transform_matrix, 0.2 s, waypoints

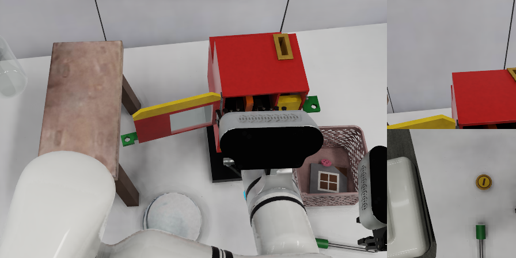R 271 -216 119, 4 16 -99, 97 -24 0, 31. L 421 -35 278, 88 -7 -47, -7 -100 1, 21. Camera 109 81 834, 46 -6 -88, -12 -99 0
right matrix: 0.233 0.972 0.036 0.271 0.959 -0.235 0.159 -0.216 0.163 -0.003 -0.987 0.119; gripper: 0.031
left matrix: 0.470 -0.072 0.880 0.421 -0.025 -0.997 -0.069 -0.035 0.882 0.010 -0.471 0.278; gripper: 0.021

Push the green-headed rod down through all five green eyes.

right matrix: 0.233 0.972 0.036 0.270 0.959 -0.235 0.160 -0.216 0.164 -0.002 -0.986 0.119; gripper: 0.032
left matrix: 0.477 -0.080 0.875 0.391 -0.032 -0.997 -0.074 -0.034 0.879 0.007 -0.478 0.296; gripper: 0.023
